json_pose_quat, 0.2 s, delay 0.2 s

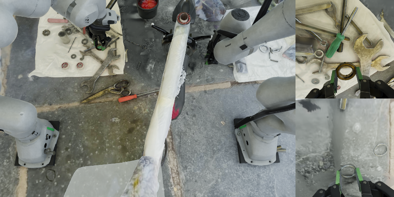R 357 -308 51, 1 15 -99, -100 3 -1, 32. L 431 231 76, -13 11 -99, -56 -83 -2, 42. Camera -270 -14 1147, 36 1 -93, -1 -100 -1
{"right": {"position": [0.357, -0.308, 0.051], "rotation": [0.055, -0.694, 0.716, 0.049], "gripper": 0.032}, "left": {"position": [0.431, 0.231, 0.076], "rotation": [0.033, -0.952, 0.294, 0.080], "gripper": 0.042}}

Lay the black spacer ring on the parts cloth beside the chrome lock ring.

{"right": {"position": [0.378, -0.411, 0.062], "rotation": [0.047, -0.752, 0.656, 0.053], "gripper": 0.000}, "left": {"position": [0.392, 0.192, 0.176], "rotation": [0.021, -0.954, 0.295, 0.052], "gripper": 0.002}}
